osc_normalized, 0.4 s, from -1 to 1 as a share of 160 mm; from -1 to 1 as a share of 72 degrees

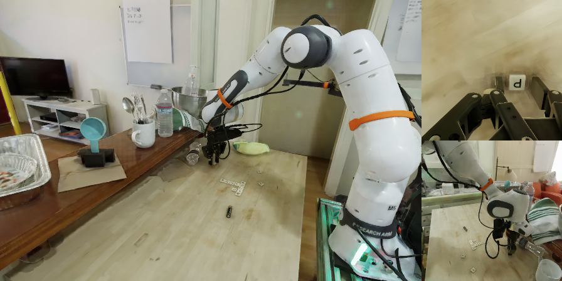R 565 -263 13, -1 1 -100, 46 89 0, 39. Camera 224 637 525, 34 -86 -39, -92 -39 4

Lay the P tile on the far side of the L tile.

[0.003, -0.004, -0.005, 0.000, 0.000, 0.000, 0.99]
